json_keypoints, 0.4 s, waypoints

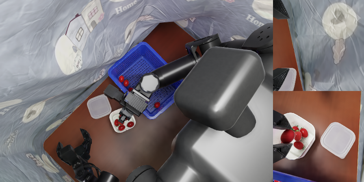R 255 115 130, 7 24 -97, 17 -96 -22, 31. L 372 342 174, 79 -20 -58, -24 -97 1, 103. Camera 122 172 1273, 15 -16 -98, -73 -68 0
{"right": {"points": [246.8, 86.5, 246.8, 250.4, 139.3, 136.1, 259.3, 90.3, 124.8]}, "left": {"points": [277.1, 365.8, 244.0, 356.8, 282.0, 174.7, 386.5, 401.3, 173.7]}}

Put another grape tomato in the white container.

{"right": {"points": [244.8, 107.4, 194.0, 246.4, 156.0, 82.6, 253.6, 118.8, 73.3]}}
